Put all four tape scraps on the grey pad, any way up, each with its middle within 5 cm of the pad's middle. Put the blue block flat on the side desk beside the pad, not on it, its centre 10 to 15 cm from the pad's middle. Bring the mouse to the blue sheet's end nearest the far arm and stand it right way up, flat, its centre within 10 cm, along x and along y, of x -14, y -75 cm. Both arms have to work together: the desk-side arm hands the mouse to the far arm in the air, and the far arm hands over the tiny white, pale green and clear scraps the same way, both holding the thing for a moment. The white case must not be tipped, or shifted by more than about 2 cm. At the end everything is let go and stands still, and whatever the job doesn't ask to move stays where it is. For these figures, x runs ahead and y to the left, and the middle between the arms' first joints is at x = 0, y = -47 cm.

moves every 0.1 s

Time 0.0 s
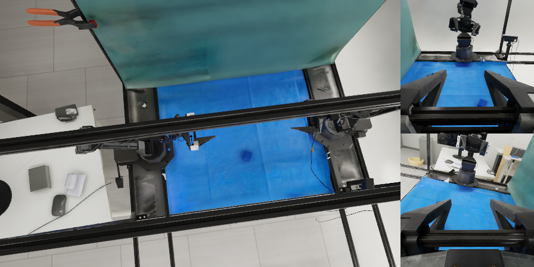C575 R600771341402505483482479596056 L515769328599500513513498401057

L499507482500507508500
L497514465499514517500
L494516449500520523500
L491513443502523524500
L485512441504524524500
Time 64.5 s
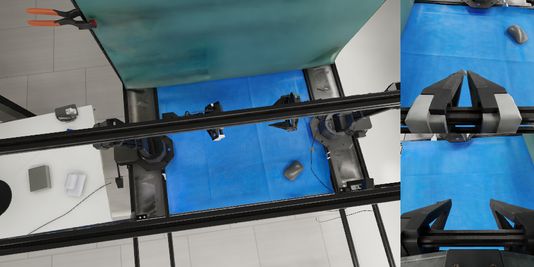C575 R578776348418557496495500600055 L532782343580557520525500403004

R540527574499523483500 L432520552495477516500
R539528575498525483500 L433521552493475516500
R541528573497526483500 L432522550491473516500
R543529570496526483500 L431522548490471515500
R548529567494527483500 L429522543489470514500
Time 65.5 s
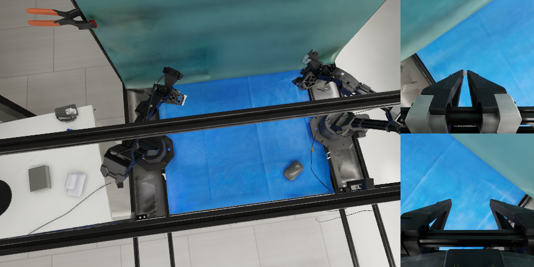C575 R620793405462585537571500571055 L468795382520586547592499462004

R575532530492530493500 L421515521493466502500
R577532524492531494500 L419514516494465501500
R579533516492532496500 L418513506494465501500
R580533510493533497500 L418514499494466500500
R580534501493533498500 L418513489495466499500
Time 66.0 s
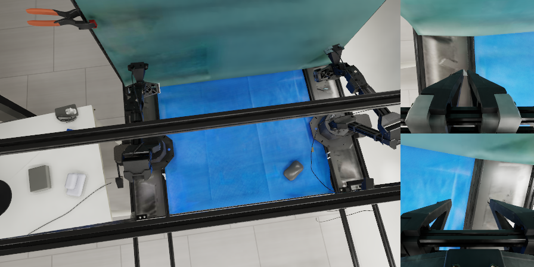C575 R654804416487589543596500529055 L431799386494589545599499515004

R579533496493534498500 L419513483496466499500
R569532489494531499500 L422514475496466498500
R560530486495527500500 L425518470495467498500
R543524486496520500500 L424521479495470497500
R532520487496515500500 L423523491495472497500
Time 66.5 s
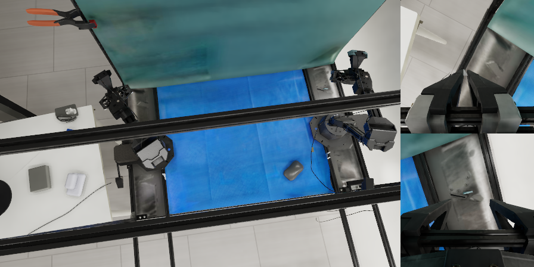C575 R681812413505591542599500488055 L396806377476592532579499562004

R516515490496508500500 L422521505496476497500
R506513493496504501500 L422520513497480497500
R502510494497501501500 L421520515498482497500
R501509495497501501500 L420519514499483498500
R501510495497501500500 L419520511499485498500
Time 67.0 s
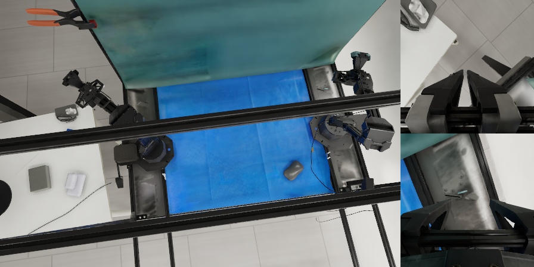C575 R683813412507591541599500483055 L364814381473594522558498581004

R501509495497501500500 L419520508499486499500
R500507497497500501500 L420522501499486499500
R500505497 L422524496499486499500
R500503498 L426530487499488500500
R500502499 L430534480499490500500
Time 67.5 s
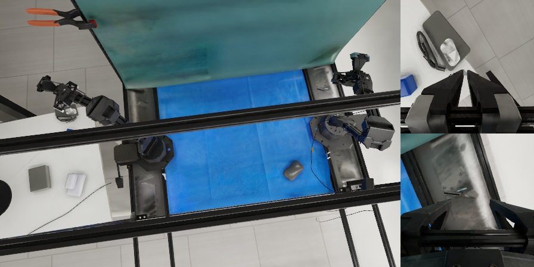C575 R683815411506592539599500483055 L326829380472595514539499592004

L442535479500495500500
L452534480
L466526486
L475517491501501502500
L486504498
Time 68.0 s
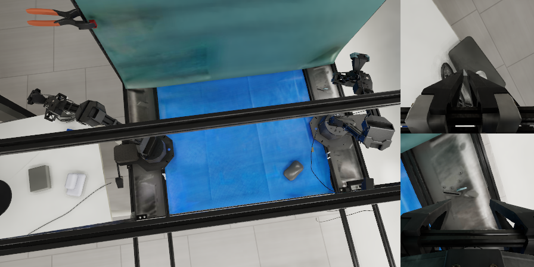C575 R683816411506592538599500483055 L310844372472595513537499593004

L493497501
L497492503
L497491502
L498491503
L498491503
L498492502
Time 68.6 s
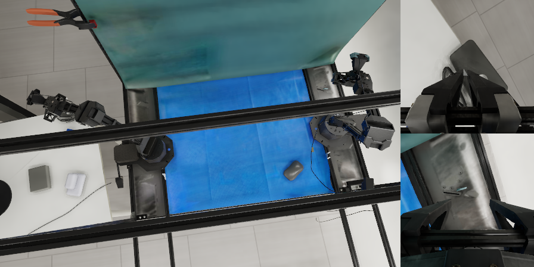C575 R683816411506592538599500483055 L309845372471595513537499593004

L499493503
L499493502
L499494501
L499493501
L500495502
L500496501
hold
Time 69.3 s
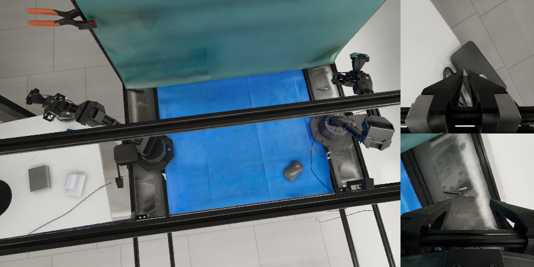C575 R683816411506592538599500483055 L308843372471595513537499593004

hold
hold
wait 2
R498507501498511505495 L500509500
R497515502495521510495 L500517500
R495521502492526512490 L501522499
